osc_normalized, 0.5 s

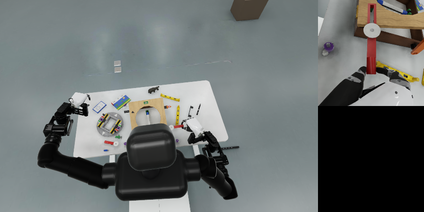R 322 -217 71, 25 63 -73, 92 9 38, 17, tips -3 145 196, -3 166 211, -19 118 166, -41 123 160, -62 131 156. L 511 416 174, 27 -25 -93, 92 -20 32, 30, tips 13 118 202, 14 168 216, 27 115 170, 49 119 164, 70 124 158. Camera -108 -35 1151, 49 -3 -87, -8 -100 -1

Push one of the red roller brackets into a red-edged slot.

[0.005, 0.052, -0.047, 0.002, -0.001, 0.000, 1.00, 0.000, 0.000, 0.000, 0.000, 0.000, 0.000, 0.000, 0.000, 0.000, 0.000, 0.000, 0.000, 0.000, 0.000, 0.000, 0.000, 0.000, 0.000, 0.000, 0.000, 0.000, 0.40, 0.000, 0.000, 0.000, 0.000, 0.000, 0.000, 0.000, 0.000, 0.000, 0.000, 0.000, 0.000, 0.000, 0.000, 0.000]
